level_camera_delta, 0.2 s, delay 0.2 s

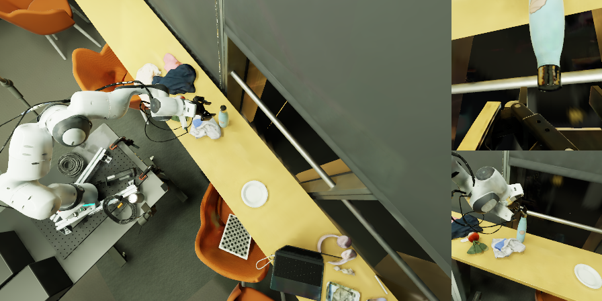R -86 1058 492, 70 67 26, -36 1 93, 71. Camera 1352, -1 97 23, 100 1 0

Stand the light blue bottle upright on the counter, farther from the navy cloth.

R515500505501502501500
